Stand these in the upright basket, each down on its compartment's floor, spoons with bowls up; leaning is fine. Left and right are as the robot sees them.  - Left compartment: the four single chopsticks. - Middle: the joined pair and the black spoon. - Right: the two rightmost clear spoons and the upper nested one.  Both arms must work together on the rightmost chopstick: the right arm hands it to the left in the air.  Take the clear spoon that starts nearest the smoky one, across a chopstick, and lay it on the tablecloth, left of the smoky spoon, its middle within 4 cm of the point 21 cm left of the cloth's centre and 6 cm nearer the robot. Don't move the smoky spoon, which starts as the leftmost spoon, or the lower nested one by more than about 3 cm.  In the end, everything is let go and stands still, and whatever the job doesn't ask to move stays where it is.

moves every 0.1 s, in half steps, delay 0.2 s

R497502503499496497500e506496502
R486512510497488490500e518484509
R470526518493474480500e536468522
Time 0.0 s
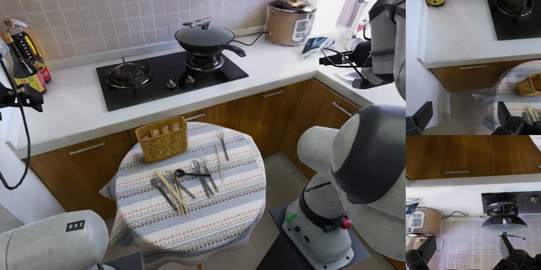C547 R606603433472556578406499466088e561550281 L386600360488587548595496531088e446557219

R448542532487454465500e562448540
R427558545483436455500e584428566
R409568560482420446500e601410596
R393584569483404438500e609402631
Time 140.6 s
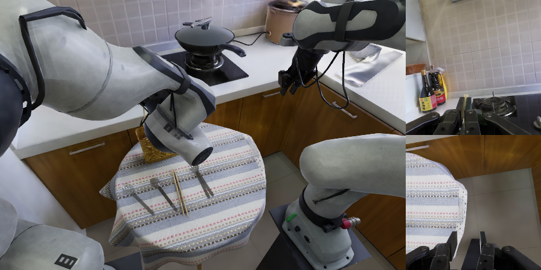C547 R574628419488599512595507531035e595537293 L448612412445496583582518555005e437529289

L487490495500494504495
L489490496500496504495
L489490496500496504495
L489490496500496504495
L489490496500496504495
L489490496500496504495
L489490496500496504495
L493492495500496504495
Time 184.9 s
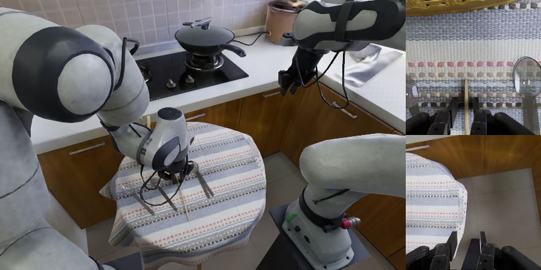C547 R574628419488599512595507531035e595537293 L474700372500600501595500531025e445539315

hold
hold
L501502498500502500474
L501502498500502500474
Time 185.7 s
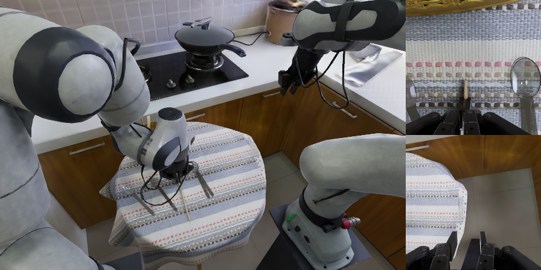C547 R574628419488599512595507531035e595537293 L475700372500600502595500531004e446539315

L497502497
L497502497
L497502497
L497502497
L497502497
L497488497
L498474495
L498446489503500503496
L497418480509500505496
L485384494520500514496
L470358506532498523496
L457344518539496527496
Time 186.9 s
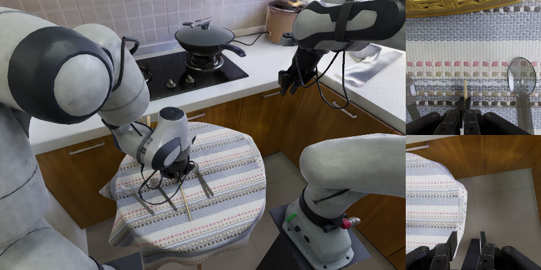C547 R574628419488599512595507531035e595537293 L475698372498600504595500531004e445538313

L453340523543494527496
L449342528545494528496
L446348529544494530496
L446352531546494530496
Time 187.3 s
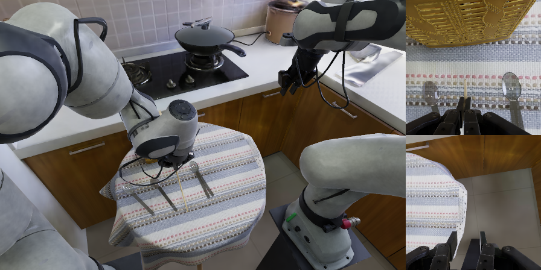C547 R574628419488599512595507531035e595537293 L472680377485596523594507533004e438531300

L448352532546494530496
L449352534548494531496
L446352535549494534496
L445350539550494532496
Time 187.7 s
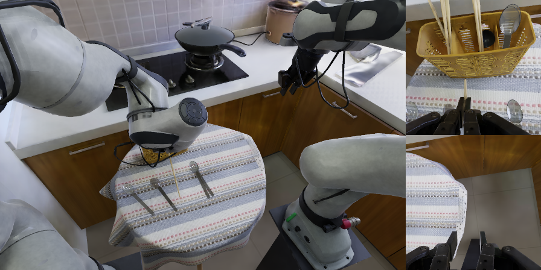C547 R574628419488599512595507531035e595537293 L467663383471585543592512538004e430528288

L446348542550494532496
L447344544550494532496
L446342546552494532496
L447340549552492532496
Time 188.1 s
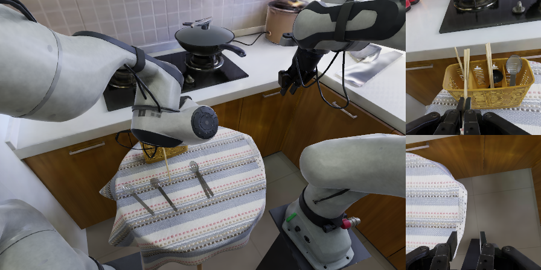C547 R574628419488599512595507531035e595537293 L461646388458568560589517543004e426528280

L447342549552492532496
L445354561552492532496
L442366570552492532496
L447406568540492524496
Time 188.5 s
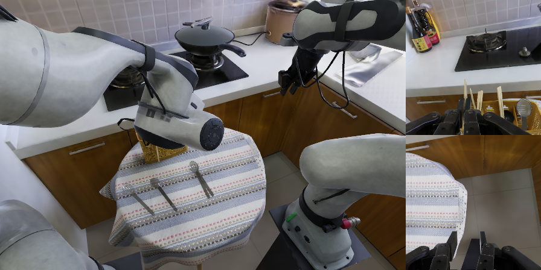C547 R574628419488599512595507531035e595537293 L455628395448544573585520549004e426528277

L457442558528492517496
L468468550519494511496
L477474545515494510496
L481474538514494509496
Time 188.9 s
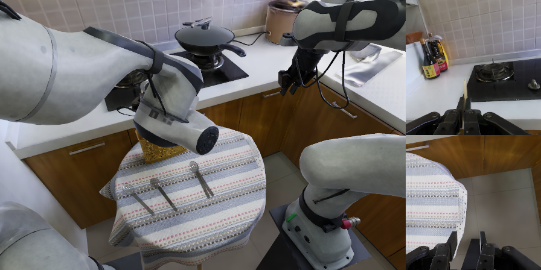C547 R574628419488599512595507531035e595537293 L449618403443526578582520553004e427528278

L484468530512494507496
L485466529512494507496
L483464528512494507496
L481464529512494507496
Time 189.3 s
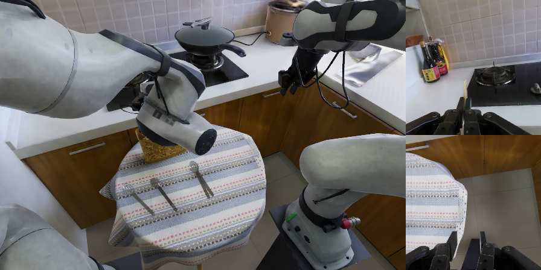C547 R574628419488599512595507531035e595537293 L448620406442522579582520554004e430528283

L479466528512494507496
L480466525511496506496
L484466520509496505496
L485464516509496505496
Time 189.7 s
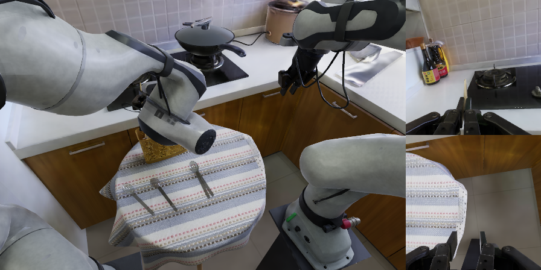C547 R574628419488599512595507531035e595537293 L447620409442520579581520555004e432528285

L486462514509496505496
L486460514509494505496
L486462514509494504496
L486462514509494504496
L486462514509494505496
L484462513507494505496
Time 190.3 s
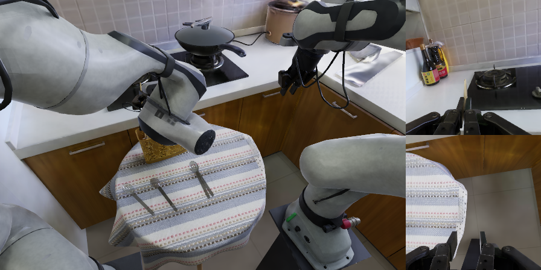C547 R574628419488599512595507531035e595537293 L447621409442519579581520555004e432528286

L484462513507496505496
L485462511507496505496
L485462511507496505496
L485462511507496505496
L485462511507496505496
L500500500500500500496
L500500500
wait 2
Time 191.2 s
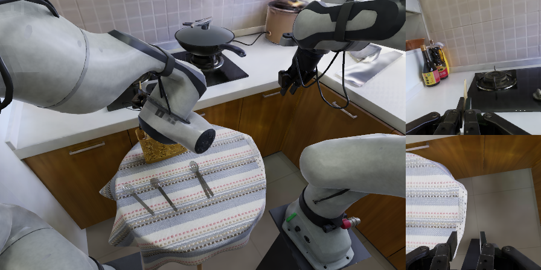C547 R574628419488599512595507531035e595537293 L446620410442519579581520555004e432528286

hold
hold
L495526502504498501496
L489552507507496505496
L490578505507496505496
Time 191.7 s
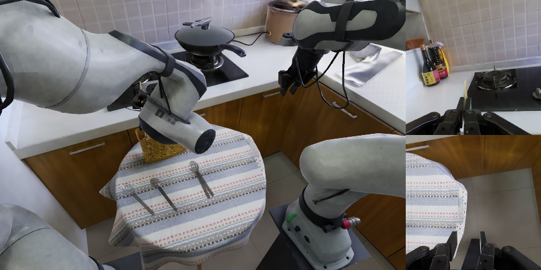C547 R574628419488599512595507531035e595537293 L447620410442519579581520555004e433528287

L490596503505496504496
L495582502505496504496
L499576502505498504496
L505568504505498504496
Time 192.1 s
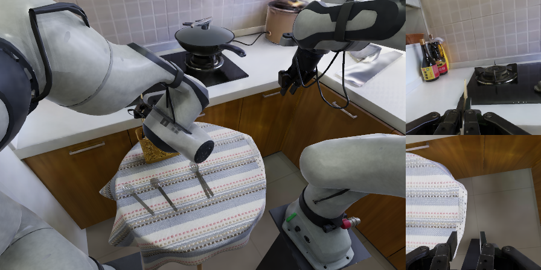C547 R574628419488599512595507531035e595537293 L445632409441518579581520556004e437530294

L509556504506498502496
L509550504506500502496
L509544504507500503496
L507536503507500503496
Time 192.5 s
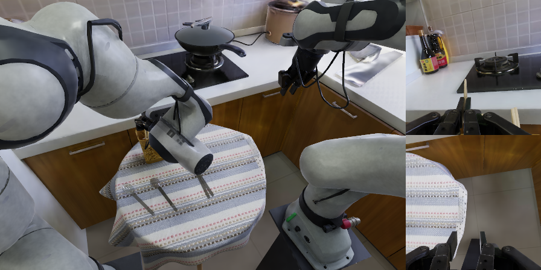C547 R574628419488599512595507531035e595537293 L444644409440519578580520556004e442533303

L507526503507500505496
L507520503505500504496
L507514503506500502496
L506510500506500502496
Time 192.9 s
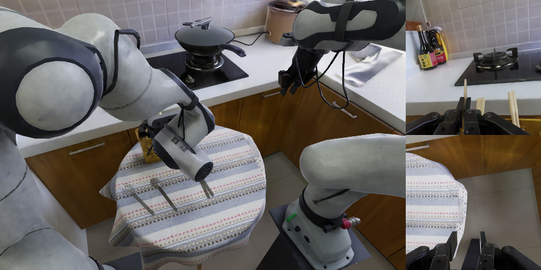C547 R574628419488599512595507531035e595537293 L445651409440518578580520556004e446536309

L504508500506500502496
L504508500507500503496
L504508500507500503496
L506506500507500503496
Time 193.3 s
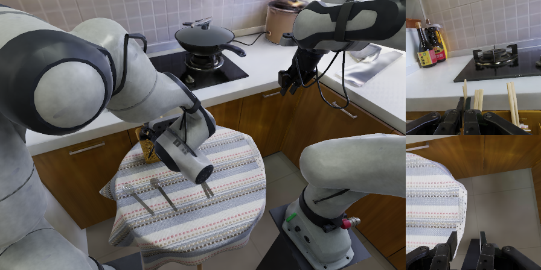C547 R574628419488599512595507531035e595537293 L445654408440519578580520556004e448538311

L506502502506500502496
L507496503506500502496
L505492504506500502514
L506490502506500502514
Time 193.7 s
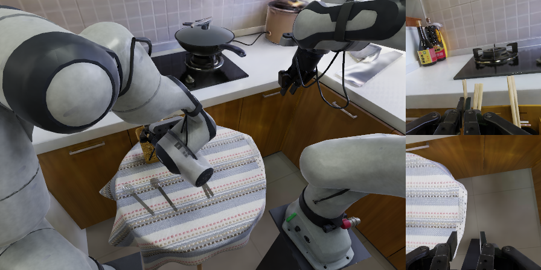C547 R574628419488599512595507531035e595537293 L445657408440519578580520557004e449539313

L506490502506500502514
L504490501506500502500
L504490501506500502500
L504490501506500502500
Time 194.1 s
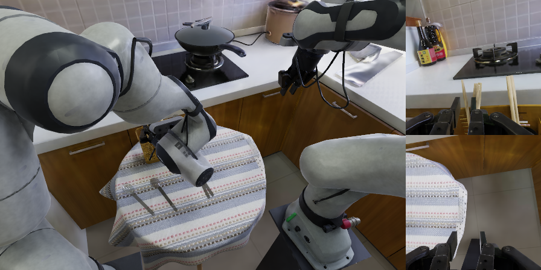C547 R574628419488599512595507531035e595537293 L445657408440519578580520557018e449539313

L504490501506500502500
L504490501506500502500
L504492501
L504496500
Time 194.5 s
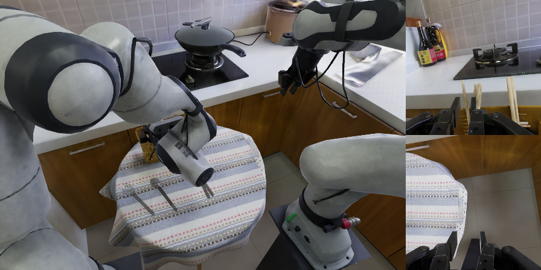C547 R574628419488599512595507531035e595537293 L445656408440518578580520557018e449539313

L504498500
hold
hold
hold
